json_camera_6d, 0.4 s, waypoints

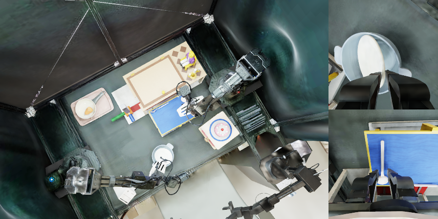R 122 -26 1367, -16 -16 97, -88 47 -7, 16. L -25 288 1352, 17 -17 97, -42 88 23, 4. Camera 1459, 0 -14 -99
{"right": {"position": [0.122, -0.026, 1.367], "rotation": [0.451, 0.866, 0.216, -0.878, 0.474, -0.068], "gripper": 0.016}, "left": {"position": [-0.025, 0.288, 1.352], "rotation": [0.893, 0.443, -0.082, -0.416, 0.880, 0.231], "gripper": 0.004}}

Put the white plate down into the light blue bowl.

{"right": {"position": [0.122, -0.026, 1.367], "rotation": [0.451, 0.867, 0.214, -0.878, 0.474, -0.069], "gripper": 0.016}, "left": {"position": [-0.031, 0.288, 1.364], "rotation": [0.893, 0.447, -0.055, -0.425, 0.878, 0.221], "gripper": 0.000}}
